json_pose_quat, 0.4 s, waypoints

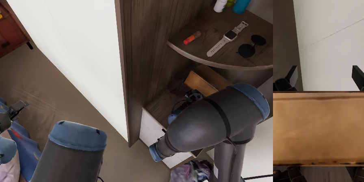R 522 -365 69, 62 -62 -48, -71 -71 0, 69. L 385 515 186, 71 -12 -69, 46 -67 59, 88. Camera 61 7 996, 47 -1 -88, 1 -100 2
{"right": {"position": [0.522, -0.365, 0.069], "rotation": [0.196, 0.794, -0.329, 0.473], "gripper": 0.069}, "left": {"position": [0.385, 0.515, 0.186], "rotation": [0.208, 0.851, 0.350, 0.331], "gripper": 0.088}}

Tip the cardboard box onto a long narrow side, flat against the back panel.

{"right": {"position": [0.546, -0.389, 0.123], "rotation": [0.197, 0.793, -0.329, 0.474], "gripper": 0.070}, "left": {"position": [0.385, 0.514, 0.186], "rotation": [0.208, 0.851, 0.350, 0.332]}}
